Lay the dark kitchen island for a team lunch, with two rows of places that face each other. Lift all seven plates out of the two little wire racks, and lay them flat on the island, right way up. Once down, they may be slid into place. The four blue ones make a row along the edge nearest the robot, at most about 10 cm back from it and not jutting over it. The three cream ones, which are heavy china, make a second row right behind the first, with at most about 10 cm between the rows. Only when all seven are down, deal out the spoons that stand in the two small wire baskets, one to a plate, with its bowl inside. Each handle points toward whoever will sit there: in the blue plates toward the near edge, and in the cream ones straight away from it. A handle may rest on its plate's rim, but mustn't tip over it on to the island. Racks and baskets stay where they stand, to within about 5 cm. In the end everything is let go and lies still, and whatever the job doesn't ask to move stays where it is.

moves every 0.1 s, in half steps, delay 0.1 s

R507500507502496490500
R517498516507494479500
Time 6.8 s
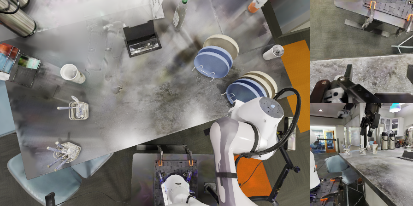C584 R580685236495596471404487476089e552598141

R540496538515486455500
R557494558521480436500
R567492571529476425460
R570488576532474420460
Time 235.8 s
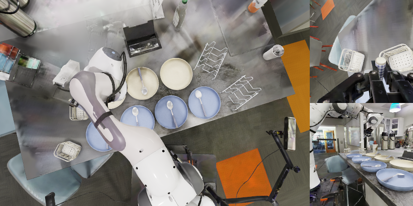C584 R416680270436565458511561578015e519626194

R659526587499524478490
R657528585499524478490
R657532585499524480490
R654534584499524480490
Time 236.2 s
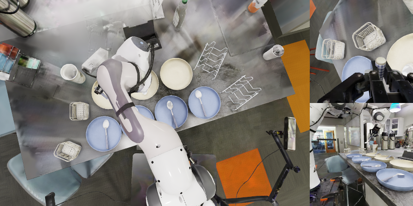C584 R442684285439573468530558576015e525624195

R654538584499526480490
R652540584499526480490
R652542584499526480490
R649546589499526480490
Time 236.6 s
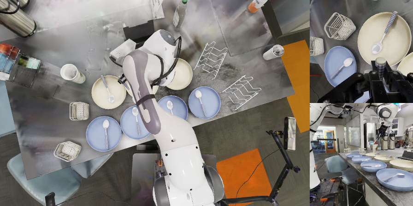C584 R469688299444580478548553570015e531624197

R648554593501528480490
R645560601503528479490
R644564610505528479490
R641568616507530479490
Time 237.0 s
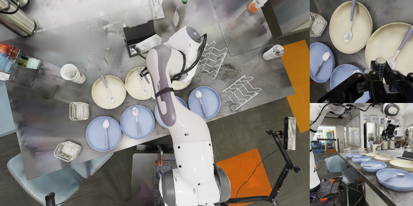C584 R495693310451586486564547561015e536625200

R641574618509530478490
R641578618509532476490
R639586618511532476490
R639590616510534474490
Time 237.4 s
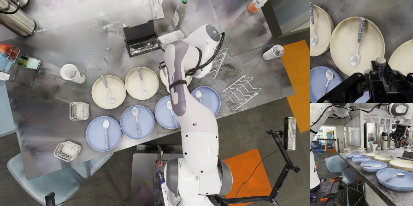C584 R521702322460591497579537549015e541631205

R618604609510534474490
R600614600510532474490
R551632579509520482490
R509642561506510489490
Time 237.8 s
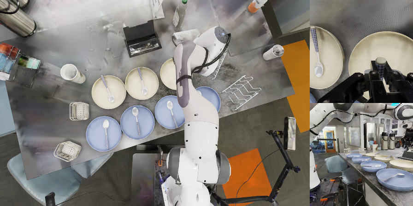C584 R541714334472596507591525534015e544640211

R485632547505502495490
R476616540
R473586536
R473564533505498503490
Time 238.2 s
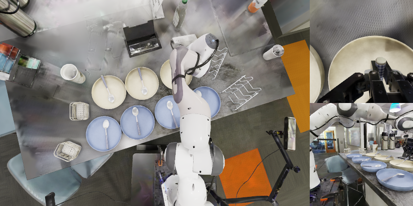C584 R544732337477597508593520530015e543647215

R473544533507498503490
R474534530505498505490
R474530526505498505490
R476530526505498505490
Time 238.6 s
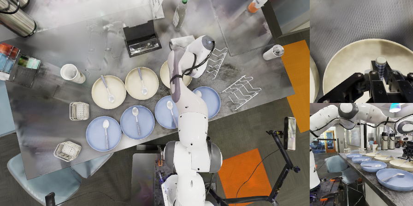C584 R543735338478597508593519530015e542650216

R475528524505496505490
R475528524505496505490
R475528524505496505490
R475528524505496505490
R479526523505498505490
R487518518503498506490
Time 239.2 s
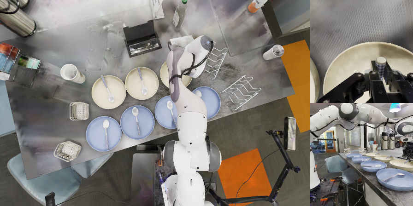C584 R542737339477597509593519531015e542651216

R494508513
R497500509
R501494504
R500492500
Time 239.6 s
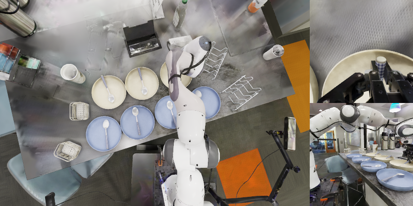C584 R540740342475596510593520531015e542655218

R499492496
R499494494
R499496494
R499496492
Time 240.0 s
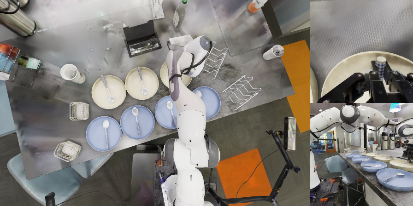C584 R540739342475596510593521532015e543655218

R499496492
R499496492
R499496492
R499496494
R499496496
R499496496
R502496498
